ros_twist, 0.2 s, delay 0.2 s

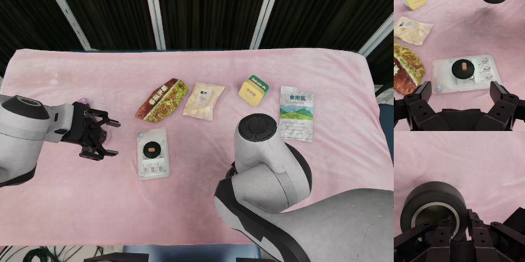R 290 -166 106, -15 -16 -98, -65 -73 22, 17. L 409 240 126, 7 -71 -70, -100 -6 -4, 81. Camera 150 -8 862, 37 1 -93, 4 -100 1

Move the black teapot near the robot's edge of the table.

right_twist: {linear: {x: -0.051, y: 0.111, z: -0.016}, angular: {x: 0.00, y: 0.00, z: 0.00}}
right_gripper: {position: 0.000}
left_twist: {linear: {x: 0.000, y: 0.000, z: 0.000}, angular: {x: -0.01, y: 0.00, z: 0.01}}
left_gripper: {position: 0.081}
